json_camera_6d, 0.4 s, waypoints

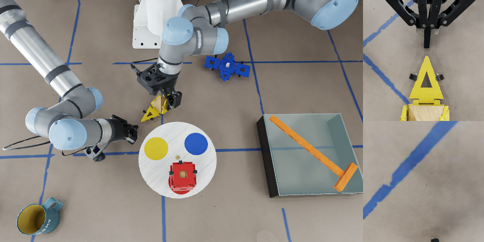R -172 27 856, 37 -2 93, -71 -66 26, 0. L -79 -72 864, -22 55 80, -71 -66 25, 88. Camera 819, 5 -41 -91
{"right": {"position": [-0.172, 0.027, 0.856], "rotation": [-0.605, 0.753, 0.258, -0.706, -0.658, 0.261], "gripper": 0.000}, "left": {"position": [-0.079, -0.072, 0.864], "rotation": [-0.672, 0.511, -0.536, -0.706, -0.660, 0.255], "gripper": 0.088}}

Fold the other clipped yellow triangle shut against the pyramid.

{"right": {"position": [-0.151, 0.005, 0.856], "rotation": [-0.607, 0.752, 0.255, -0.706, -0.658, 0.261], "gripper": 0.000}, "left": {"position": [-0.078, -0.073, 0.865], "rotation": [-0.676, 0.512, -0.530, -0.705, -0.659, 0.262], "gripper": 0.032}}
